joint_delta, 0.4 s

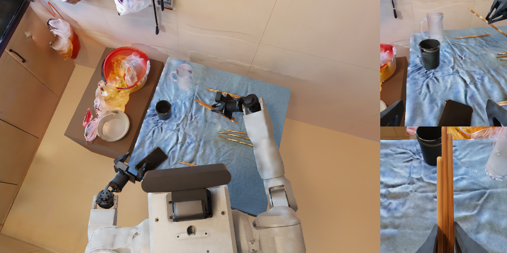R joints -6 -21 5 98 16 -28 76, 550 -154 161, 24 74 -63, 94 -34 -4, 17. L joints -47 20 11 -130 14 8 31, 332 219 196, 78 -56 -28, -59 -81 0, 88. Camera 78 -6 1330, 32 -2 -95, -10 -99 -1

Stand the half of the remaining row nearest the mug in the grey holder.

R475582504497420542471483 L503502500497498509497502
